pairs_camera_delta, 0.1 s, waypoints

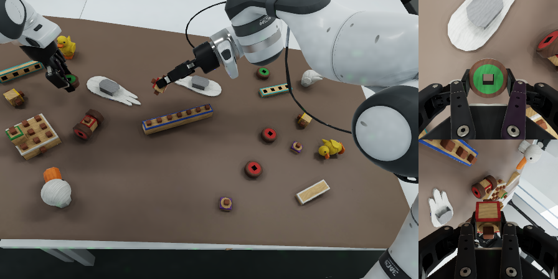R -130 -155 748, -88 47 8, 3 23 -97, 32. L -412 -167 805, 14 52 84, 32 78 -53, 52. Camera 714, 16 -52 -84

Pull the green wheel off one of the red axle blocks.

R: rotation rx=+0.2 ry=+0.0 rz=+0.2 grip=-32 | L: position x=-13 y=+17 z=+10 rotation rx=+3.5 ry=+2.3 rz=+10.4 grip=-40
